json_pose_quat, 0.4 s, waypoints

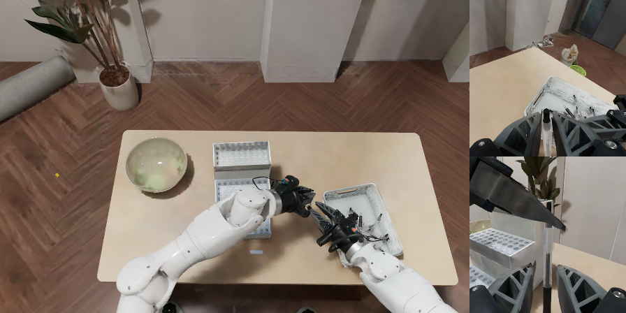R 533 -212 207, 77 61 -19, 62 -78 0, 20. L 556 -195 247, 43 -76 -48, -76 -60 26, 9. Camera 68 8 1300, 50 2 -87, 6 -100 0
{"right": {"position": [0.533, -0.212, 0.207], "rotation": [0.209, -0.727, -0.254, -0.602], "gripper": 0.020}, "left": {"position": [0.556, -0.195, 0.247], "rotation": [0.319, 0.801, -0.315, 0.397], "gripper": 0.009}}

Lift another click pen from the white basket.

{"right": {"position": [0.523, -0.325, 0.180], "rotation": [0.171, -0.821, -0.264, -0.477], "gripper": 0.021}, "left": {"position": [0.544, -0.126, 0.221], "rotation": [0.284, 0.799, -0.321, 0.422], "gripper": 0.000}}
